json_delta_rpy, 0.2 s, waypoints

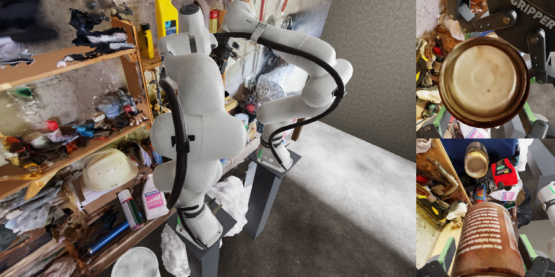R 306 -88 502, 17 43 -89, -98 20 -9, 86. L 297 -30 522, 27 -36 -89, -90 -43 -10, 86. Camera -425 614 976, 54 -52 -66, -69 -72 0

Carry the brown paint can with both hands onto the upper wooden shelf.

{"right": {"position": {"x": 9.7, "y": -0.7, "z": 56.0}, "rotation": {"roll": -1.2, "pitch": 2.4, "yaw": -5.4}}, "left": {"position": {"x": 18.0, "y": -14.9, "z": 41.9}, "rotation": {"roll": 0.4, "pitch": 2.8, "yaw": -6.6}}}
